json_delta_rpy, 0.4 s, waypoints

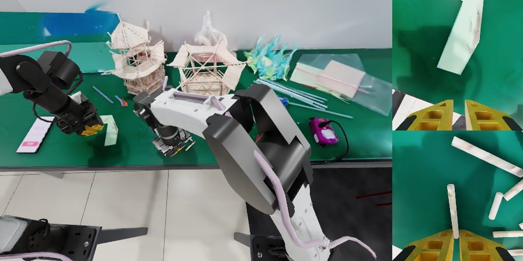R 280 21 12, -1 -1 -100, 69 -72 0, 4. L 306 267 99, 7 -8 -99, 58 -81 10, 9. Camera 60 -78 528, 50 5 -86, 5 -100 -3

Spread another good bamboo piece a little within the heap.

{"right": {"position": {"x": 3.7, "y": 6.2, "z": 10.0}, "rotation": {"roll": 1.8, "pitch": -1.6, "yaw": -0.3}, "grip": 0.15}, "left": {"position": {"x": 0.6, "y": 0.5, "z": -0.4}, "rotation": {"roll": 0.7, "pitch": -0.1, "yaw": 0.2}, "grip": 0.11}}
